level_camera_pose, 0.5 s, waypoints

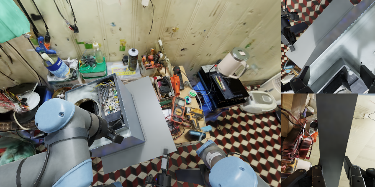R 220 836 101, 12 -15 98, -34 -93 -10, 38. L -63 597 138, 31 95 9, -84 23 49, 87. Camera 979, 8 87 48, 100 -9 0
R555709275512485598466407490038 L484649285531595509416523549087

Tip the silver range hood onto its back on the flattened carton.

R557707275512484598463408489000 L485649284532594510416524549087
